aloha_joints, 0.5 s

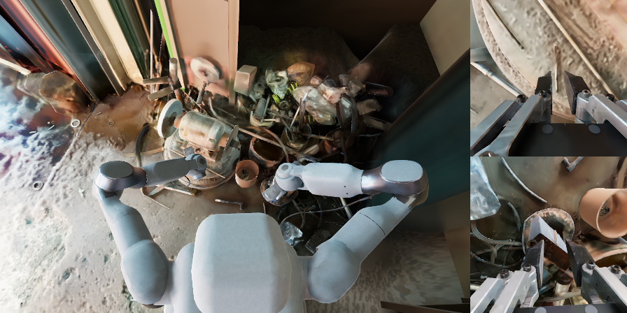R joints 37 40 -103 118 3 -26 -46, 362 -189 282, 13 3 -99, 75 65 12, 27. L joints -13 -58 90 -82 -149 -4 -50, 520 187 153, 29 11 -95, 37 -93 0, 15. Camera 10 18 1503, 39 -3 -92, -3 -100 2
[-0.221, -1.017, 1.573, -1.431, -2.596, -0.065, -0.867, 0.15, 0.647, 0.702, -1.792, 2.057, 0.044, -0.454, -0.805, 0.26]

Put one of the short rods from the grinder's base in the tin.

[-0.181, -1.023, 1.547, -1.372, -2.563, -0.028, -0.847, 0.14, 0.647, 0.702, -1.792, 2.057, 0.045, -0.454, -0.805, 0.26]
